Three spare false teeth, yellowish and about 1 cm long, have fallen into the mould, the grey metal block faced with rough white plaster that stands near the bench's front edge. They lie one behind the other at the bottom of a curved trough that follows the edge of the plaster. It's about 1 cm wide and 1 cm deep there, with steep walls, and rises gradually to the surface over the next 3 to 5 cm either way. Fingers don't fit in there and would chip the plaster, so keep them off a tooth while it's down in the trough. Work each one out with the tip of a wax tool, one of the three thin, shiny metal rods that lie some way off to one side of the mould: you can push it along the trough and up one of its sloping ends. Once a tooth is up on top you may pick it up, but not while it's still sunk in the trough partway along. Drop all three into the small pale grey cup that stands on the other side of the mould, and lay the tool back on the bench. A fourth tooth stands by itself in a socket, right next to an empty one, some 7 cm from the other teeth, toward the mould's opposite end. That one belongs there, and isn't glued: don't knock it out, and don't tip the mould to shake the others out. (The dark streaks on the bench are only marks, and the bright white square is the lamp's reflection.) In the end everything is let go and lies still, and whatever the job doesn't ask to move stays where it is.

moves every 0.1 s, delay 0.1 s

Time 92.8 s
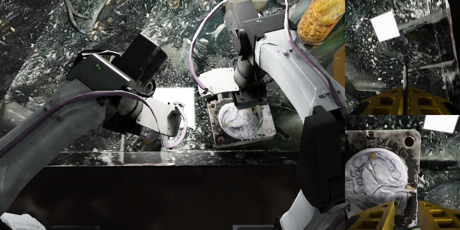C571 R540693327500600494482506598023 L482681314511598515471518406005

R499496503
R499498503
R499498504
R499499503
R500500502
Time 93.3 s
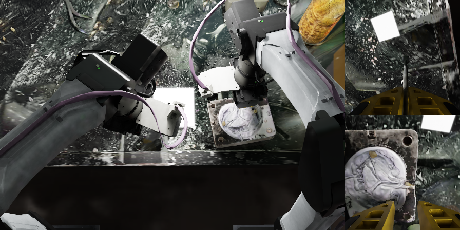C571 R539691328501600496481504598023 L482681314511598515471518406005

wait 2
R500505500496503505500
R500508501492506511500
R499511501489509516500
R499514500486510518500
R497516496485509519500
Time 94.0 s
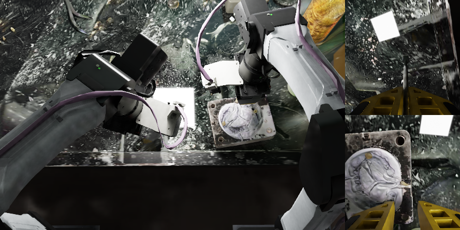C571 R540692330492599492488507599023 L482681314511598515471518406005

R493514494484508521500
R493513494485508521500
R492512495485508522500
R492509494488505517500
R492509494491503513500
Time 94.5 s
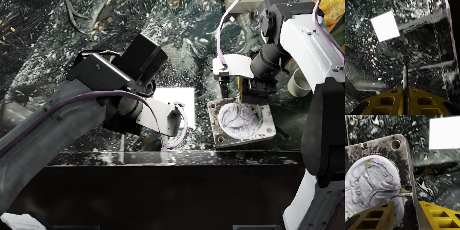C571 R541696330470593479498521598023 L482681314511598515471518406005

R492509494493502510500
R494511495494502509500
R495513495493501509500
R497512495494501507500
R497510495495500506500
